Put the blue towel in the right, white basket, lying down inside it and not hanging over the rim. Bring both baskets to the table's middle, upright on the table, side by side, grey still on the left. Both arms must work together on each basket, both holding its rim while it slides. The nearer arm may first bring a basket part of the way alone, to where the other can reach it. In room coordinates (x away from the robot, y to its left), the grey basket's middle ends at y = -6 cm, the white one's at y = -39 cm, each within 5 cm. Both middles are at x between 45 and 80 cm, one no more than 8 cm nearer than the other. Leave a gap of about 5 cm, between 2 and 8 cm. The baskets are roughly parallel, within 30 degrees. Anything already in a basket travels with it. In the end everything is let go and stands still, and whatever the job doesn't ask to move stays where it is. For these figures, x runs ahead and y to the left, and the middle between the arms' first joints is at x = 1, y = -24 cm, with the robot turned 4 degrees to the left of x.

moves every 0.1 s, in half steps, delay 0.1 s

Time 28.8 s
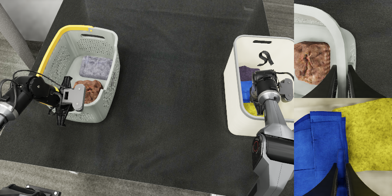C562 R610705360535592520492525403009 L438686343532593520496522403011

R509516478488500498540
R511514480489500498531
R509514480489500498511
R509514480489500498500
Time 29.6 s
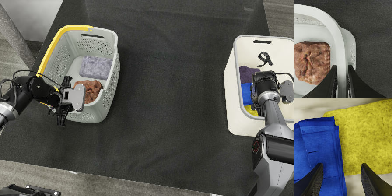C562 R612706357536592516492520402049 L438686343532593520496522403011

R500506500
hold
hold
hold
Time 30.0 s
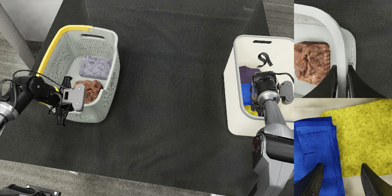C562 R612707357536592515492519402049 L438686343532593520496522403011

hold
R500482502506500499500
R501464504510498498500
R499422506520496497500
R500384510530494495500
R498356511536492494500
R496346511537492494500
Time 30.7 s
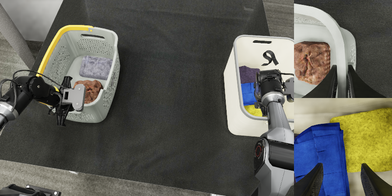C562 R612696357537590523495527404049 L438686343532593520496522403011

R480348512536486496500
R465352508532480497500
R429376502524474498500
R398396497520468499500
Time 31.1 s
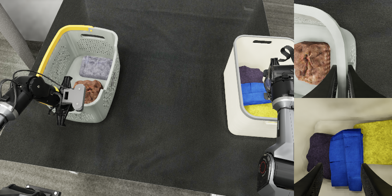C562 R610673358538583541503543410049 L438686343532593520496522403011

R386428499514468500500
R391452500512472502500
R400470498509476503500
R427480498506482501500
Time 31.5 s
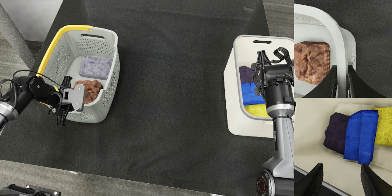C562 R593662358530580552518549415049 L438686343532593520496522403011

R427482498508484501500
R421482499510482500500
R411480501512480500500
R428480504512484500500
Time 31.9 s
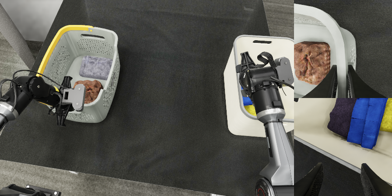C562 R579662358524579556528549418049 L438686343532593520496522403011

R428480506512484502500
R420482507512482502500
R410482507514478502500
R426482506512482502500
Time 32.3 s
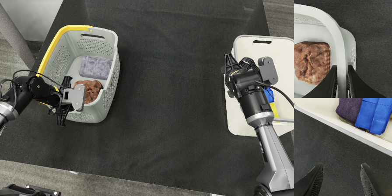C562 R568661358519578559535551421049 L438686343532593520496522403011

R426484506512482502500
R420486507512482502500
R408488507514478502500
R426488506512482502500
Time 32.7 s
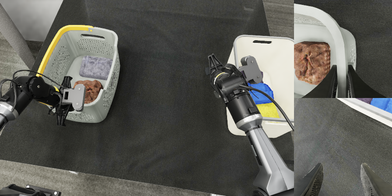C562 R556661358513576564543553427049 L438686343532593520496522403011

R426492508512482502500
R418496510511482502500
R407498512511478502500
R423500511509482503500
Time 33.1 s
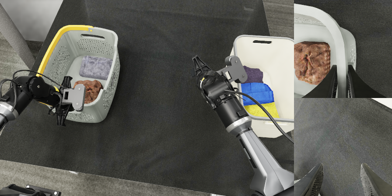C562 R544660359507573568550556434049 L438686343532593520496522403011

R421500513509482503500
R415500514511482502500
R403500516512478502500
R421494515511482504500
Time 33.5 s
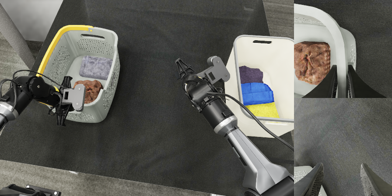C562 R532663360501572569557556440049 L438686343532593520496522403011

R419492516511482504500
R414494517511480504500
R402496519513478504500
R419496516511482504500
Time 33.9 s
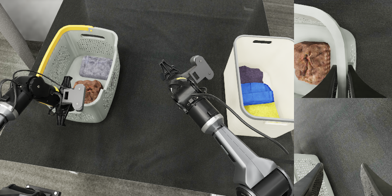C562 R520665362495570571563557448049 L438686343532593520496522403011

R419496516511480504500
R414496517511480504500
R404498518511476504500
R419496516511480504500
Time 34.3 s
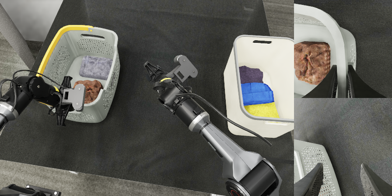C562 R506668364487568572568559457049 L438686343532593520496522403011

R420498518511478504500
R414500519511478504500
R402500521511474504500
R417498514509480505500
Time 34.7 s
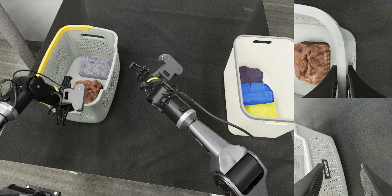C562 R495671367480566572573560466049 L438686343532593520496522403011

R418500518509478505500
R416502520509478505500
R415502522509478505500
R420502518509480505500
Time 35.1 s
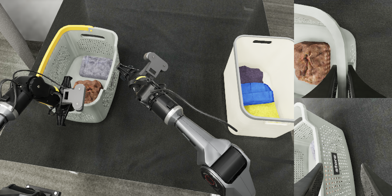C562 R485674371474565572576559474049 L438686343532593520496522403011

R443494510507486507500
R451490508507488507500
R455488510507488507500
R453488510507488507500
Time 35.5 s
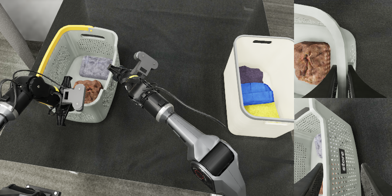C562 R478677373470564571578559479049 L438686343532593520496522403011

R457488507505488507500
R460488505505490507500
R462486504505490507500
R464486504505492507500
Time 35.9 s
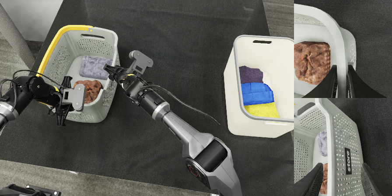C562 R474678375467564570579559483049 L438686343532593520496522403011

R468484501505492507500
R470484501505492507500
R472484501505492507500
R474482500505494507500
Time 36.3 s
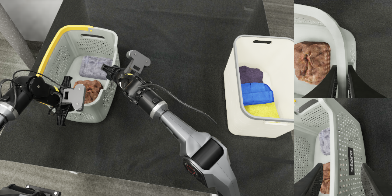C562 R472679376465563569579559485049 L438686343532593520496522403011

R478480500505496507500
R480478499505496507500
R481478497505496507500
R483480497505496507500
